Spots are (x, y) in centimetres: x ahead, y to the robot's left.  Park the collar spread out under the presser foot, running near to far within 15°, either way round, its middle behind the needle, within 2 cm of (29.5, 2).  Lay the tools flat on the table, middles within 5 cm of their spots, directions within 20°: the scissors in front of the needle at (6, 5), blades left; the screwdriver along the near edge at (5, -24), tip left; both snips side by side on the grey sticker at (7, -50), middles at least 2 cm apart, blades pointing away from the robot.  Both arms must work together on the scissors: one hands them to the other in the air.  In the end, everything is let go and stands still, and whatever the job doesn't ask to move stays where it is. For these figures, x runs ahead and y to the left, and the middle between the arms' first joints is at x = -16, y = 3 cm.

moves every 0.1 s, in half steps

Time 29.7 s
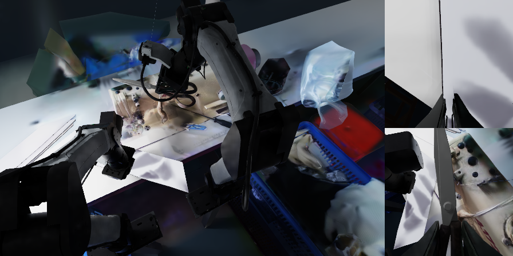C558 R478608346436577504507501600024 L447673309501600501531499595008

L477510492495564502493
L479510497495564502493
L479510503495562502493
L477508512495562502493
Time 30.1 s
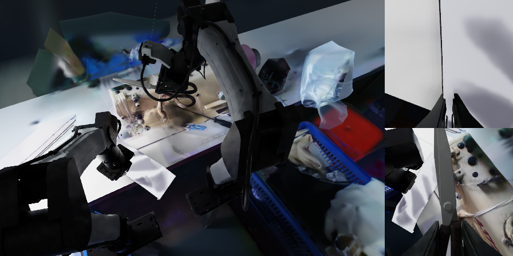C558 R478608346436577504507501600024 L445673309501600499557500582008

L476506520497560501493
L475506521497560501493
L471506531497560501493
L467506538497560501493
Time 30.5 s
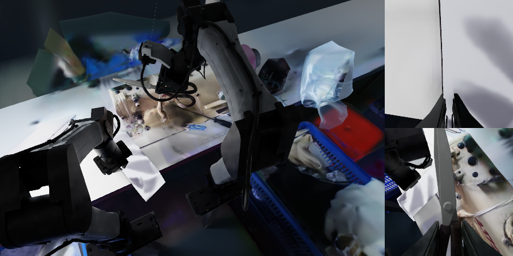C558 R478608346436577504507501600024 L442673312501600499575500566008

L463506547497560501493
L463506551499560502493
L462506555497548501493
L460508559497536501493
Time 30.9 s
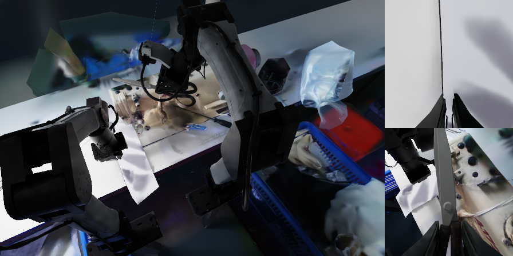C558 R478608346436577504507501600024 L436673323501600499590499543008

L458508562497524501493
L456510563496516500493
R509514495500496500490 L457510562494510499493
R517528492502490501490 L456510563494506499493
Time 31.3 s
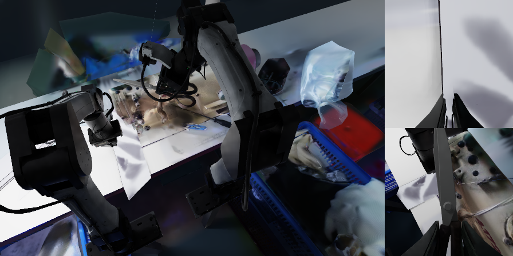C558 R479610345437577503507502600024 L430673336501600500593499537008

R519540487505486504490 L457512562494504499493
R515538481508480506490 L459512561494504499493
R507532475513474510490 L458514558492504498493
R500528471516470514490 L459516556492502498493
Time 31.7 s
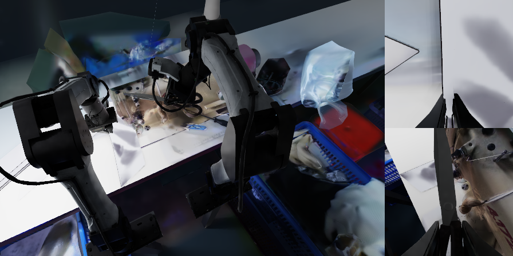C558 R483620343438578498501503600024 L424672349500600502593499536008

R495530472515470516490 L463516558490500498493
R494530471515470516490 L468518556490500498493
R494530471515470516490 L487520558490496498493
R494530471515470516490 L506522555490492498493
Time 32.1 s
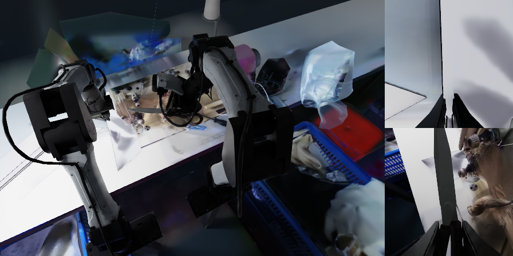C558 R484628339436577492488500599024 L419672363500600503593499537008

R493526473513472515490 L525524547488490497493
R492520474513476515490 L538524537488490497493
R492514479511480514490 L541526525488490497493
R492502483510484511490 L527526508487492499493
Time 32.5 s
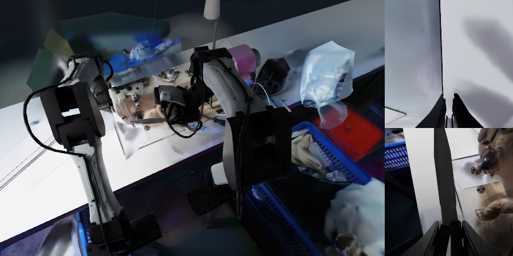C558 R484634336436576489478495597024 L423672372500600502592499540008

R491498485508486510490 L518526504489492499493
R491498485506488511490 L514526504489492499493
R492502483504488511490 L514526508491492500493
R493500481502490510490 L516528509493494501493
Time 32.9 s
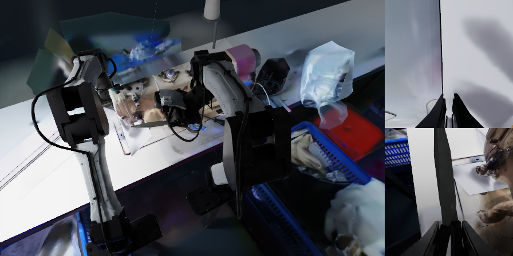C558 R484636335435575488474493596024 L426672374500600502590499543008

R492498483504490511490 L515528505491496500493
R492498483502492510490 L512528503491496500493
R492496483502492510490 L510528507493496501493
R491494485502492510490 L510528502491496500493
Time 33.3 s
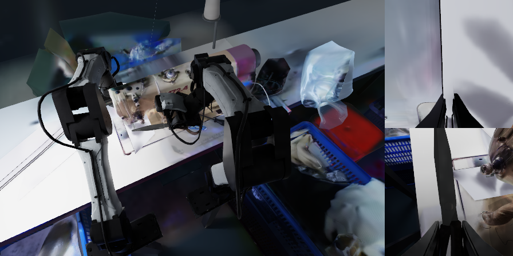C558 R484638334435575487471492595024 L428672377500600502590499544008

R491492487502494510490 L507528499491496500493
R492490488500494509490 L504528495491498500493
R492488488500496509490 L502530492491498500493
R492486488500496509490 L500530491493498501493
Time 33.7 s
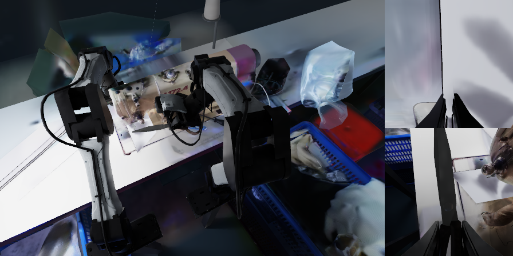C558 R484639334435575487470491595024 L428672377501600501589499545008

R492486488498496510490 L501528494493498501493
R492486488498496510490 L501528494493500501493
R492488488498498508490 L501528494494500499493
R496492489 L500520496
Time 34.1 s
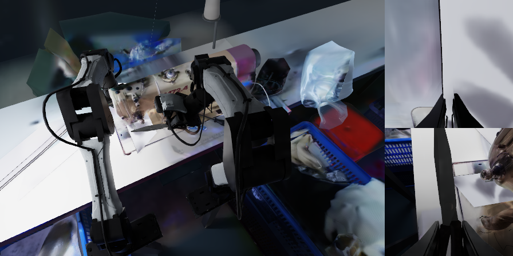C558 R483637334433573487469489594024 L428675376501600499589500545008

R498494490 L499508497
R501500494
R500502496
hold
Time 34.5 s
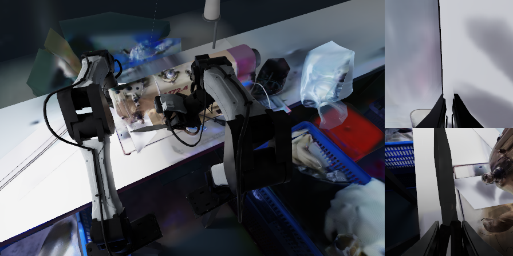C558 R483637333432572486469489594024 L428675376501600498589500545008

hold
hold
hold
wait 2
L499496502500500500531
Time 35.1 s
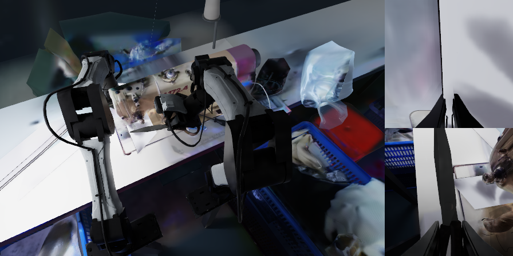C558 R483637333432572486469489594024 L428676376501600498589500545012

L499496502500500500531
L500496500500500500522
L499496502
L499496502
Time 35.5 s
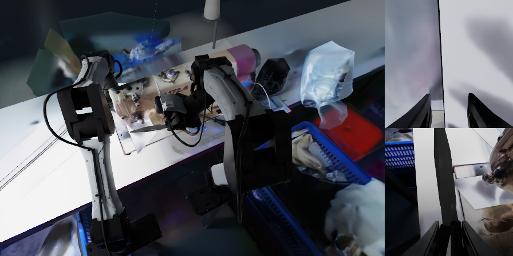C558 R483637333432572486469489594024 L428676376501600498589500545038

L500496500
L500472500
L498448499
L484432491502516496500
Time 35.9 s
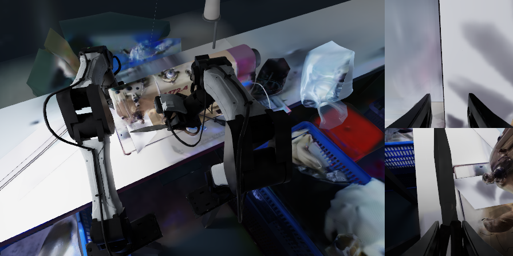C558 R483637333432572486469489595024 L428670378500600501589500545038

L473436477502530492500
L466448458498544486500
L457436454503550484500
L462418458513554482500
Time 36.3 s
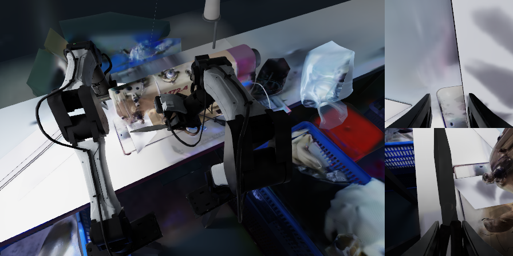C558 R483637333432572486469489595024 L422665372505600497596496529038

L474408462517558481500
L490404458522560481500
L501412454520560480500
L511420448520560480500
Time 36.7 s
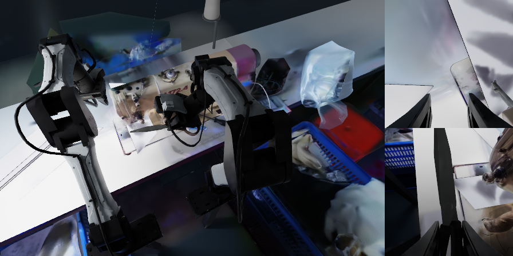C558 R483637333432572486469489595024 L418654366513599502599487503038

L516426446522560481500
L525430441522560481500
L529426441525558483500
L535426443530556483500
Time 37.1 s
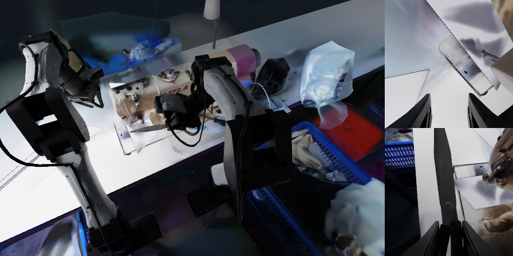C558 R483637333432572486469489595024 L420646357522598504595480476038

L540428441532556484500
L546430442536554483500
L550434444538554484500
L554436445542552484500
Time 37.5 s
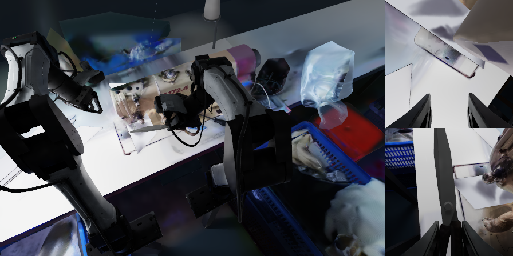C558 R483637333432572486469489595024 L426637346530595509584478451038

L554438450546550486500
L556442449547546484500
L558442450549544485500
L561444449550542483500
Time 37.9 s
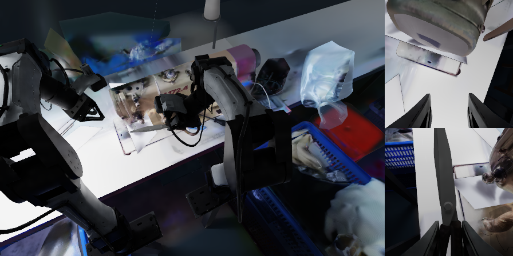C558 R483637333432572486469489595024 L432630337538591517572483433038

L563446449552540482500
L567448449552538482500
L571452451553538480500
L578456454554538478500
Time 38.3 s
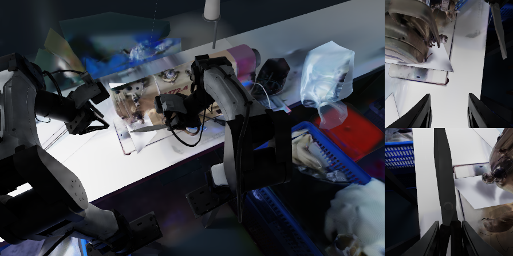C558 R483637333432572486469489595024 L442624326548583528557495418038

L582462456554538478500
L585472462552536478500
L585478468552534478500
L584500494541526482500
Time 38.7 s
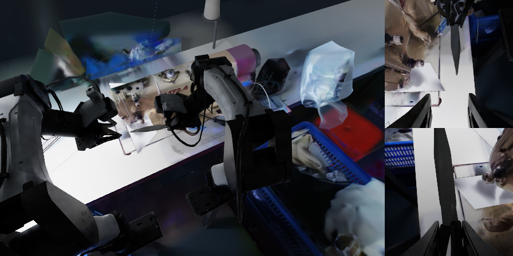C558 R483637333432572486469489595024 L453622319559573534543507410038

L580518517531516485500
L574528536523510488500
L558526542518502490500
L544518544515496491500
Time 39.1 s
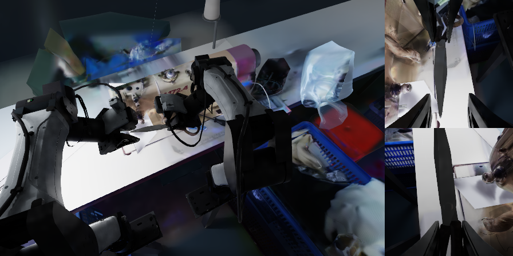C558 R483637333432572486469489595024 L464629321564569533536512407038

L529504533513494491500
L524502529512494492500
L522502523510496493500
L527504519510500493500
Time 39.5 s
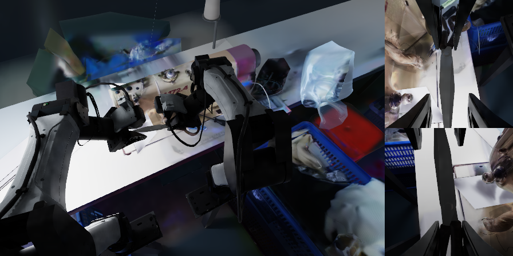C558 R483637333432572486469489595024 L467631324564568536538513408038

L522504514507500494500
L518506513507498494500
L519506511506498496500
L519508511506500496500
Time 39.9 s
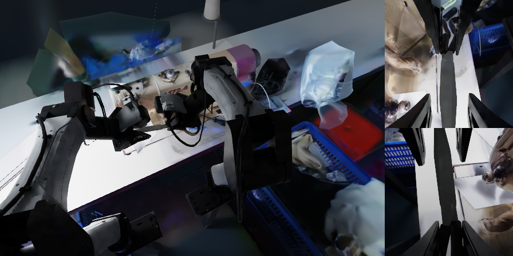C558 R483637333432572486469489595024 L469633326564567536538513408038

L519504511508500497500
L514500508508500497500
L508498506506500496500
L507494503506500496500
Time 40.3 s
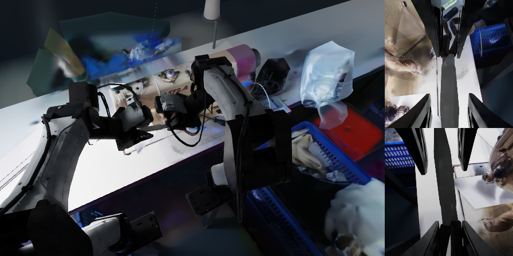C558 R483637333432572486469489595024 L471635327564567537538514409038

L506494501506500496500
L506494501506500496500
L506496501506500496500
L506494501506500496500
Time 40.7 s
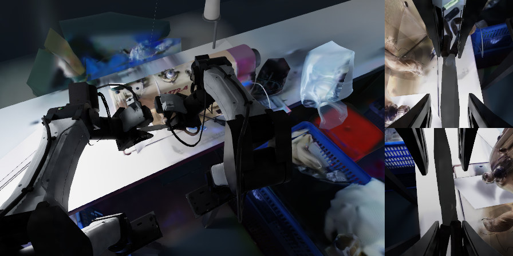C558 R483637333432572486469489595024 L471635327564567538539514409038

L506494501
L506494501
L507496499
L505498498
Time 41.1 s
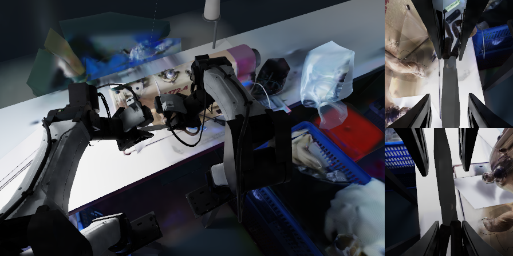C558 R483637333432572486469489595024 L471634327564566539539516409038

hold
hold
hold
hold
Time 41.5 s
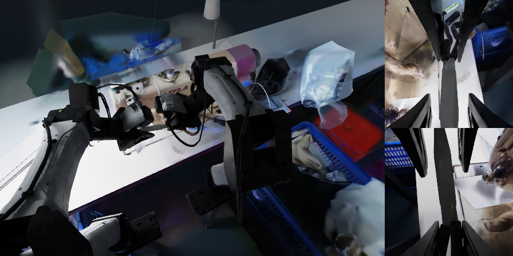C558 R483637333432572486469489595024 L471634327565565539539516409038

hold
L500500500500500500462
L500500500500500500462
L500500500500500500485
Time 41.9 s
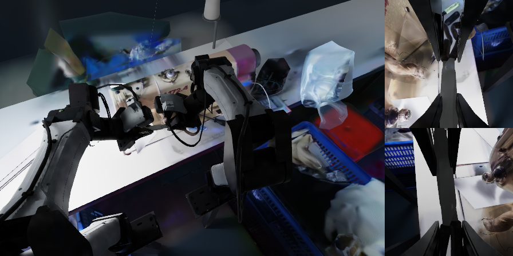C558 R483637333432572486469489595024 L471634327565565539539516409015

L500500500500500500487
L500500500500500500486
L500500500500500500486
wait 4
R500500500500500500534
R500500500500500500534
R500500500500500500527
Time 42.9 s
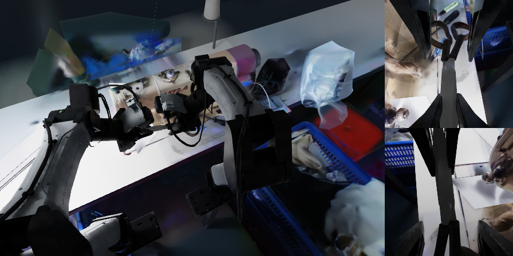C558 R483637333432572486469489595056 L471635327565566539539515409015

L499496502
L498494504
L499494502
R523480506 L499494502
R545462512 L501494503
R543460511 L501494503
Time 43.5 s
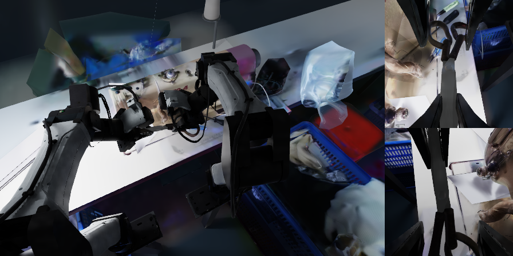C558 R487634336432572489472489595056 L471635326565566538539515409015

R545468503499502502500 L489514504498502499490
R549480494495506502500 L478534505495502496490
R555490499493522506500 L467556505492504494490
R553496504494532508500 L462568500492504490490
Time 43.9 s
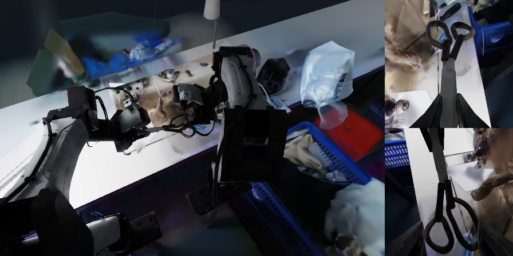C558 R496632338430572495482489598056 L467640328565567537540511409015

R544510505493538510500 L467572491493504486490
R538520504492542512500 L472570485497506483490
R530536516496544514500 L473564483502506481490
R527546532498548514500 L475562482503504479490
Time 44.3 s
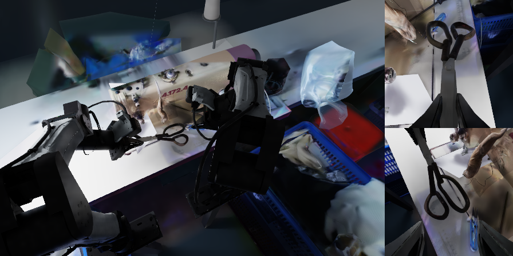C558 R503636339428569507502493600056 L461650326567566534541505409015

R518560541499548513500 L477562474504502477490
R514564551501548512500 L480560471505502474490
R511566558502546510500 L483558464507498470490
R514566566505548509500 L487556461508496468490
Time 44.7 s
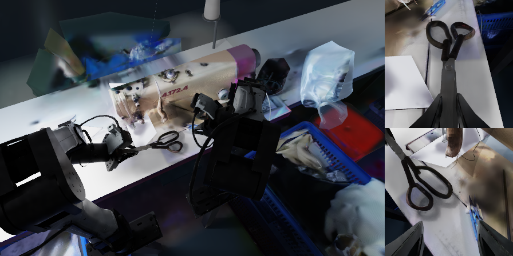C558 R505650343429567521528499596056 L454663322572559535544501410015

R512538556507536508500 L499532469507498475490
R513534554507534508500 L504526477508498477490
R511530553510530507500 L506520481509498480490
R510536546506530507500 L506526477505496480490
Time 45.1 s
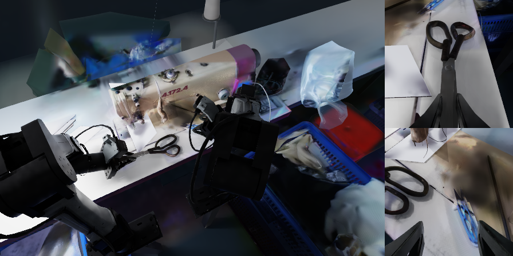C558 R506658348432565533543500590056 L452668320575553539545502411015

R508522536506522507500 L510520478501498483490
R508516536506520505500 L509518480499500488490
R507516532507518503500 L508520482498500490490
R505520527505516504500 L507522479495500491490
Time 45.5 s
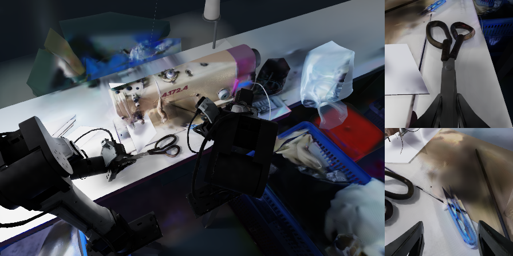C558 R507662351434564540552500586056 L452670319577549541546503411015

R506518525503514503500 L507524479494500493490
R506514525504512502500 L506524481494500495490
R505512522504510500500 L506526481493502497490
R504514520504510500500 L505528478491502496490
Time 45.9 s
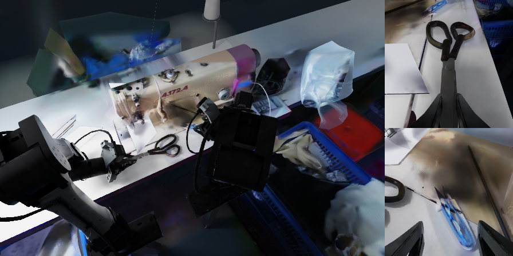C558 R508665353435562544557502582056 L452671319578546542546503411015

R504516520503510499500 L504530477490502498490
R504512515503508499500 L504526477491502500490
R505506513503506497500 L504524477490502502490
R504502511504504495500 L504522477490504502490
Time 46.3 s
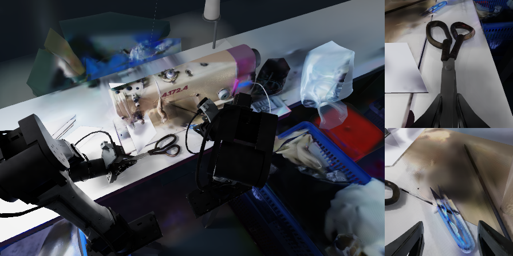C558 R508666354436561546560503580056 L452672319578545543547502412015

R505502509 L504522477490504502490
R504502506 L504522477490504502490
R504502506 L504522477490502502490
R502502505 L504522477490502502490
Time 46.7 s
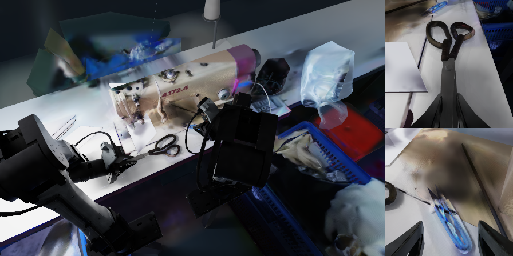C558 R508666355437562547560502580056 L452672319579544543548502412015

R503502503 L505520480489504504490
L503516484491506505490
L503514488493506506490
L503512488493504506490
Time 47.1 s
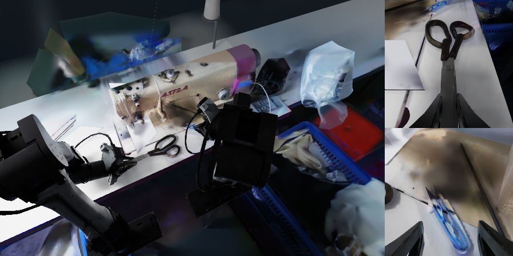C558 R509667355438562547561501579056 L452673318579544543548501412015

L503512488493504506490
L503512488494504504490
L502510492494504504490
L501506494
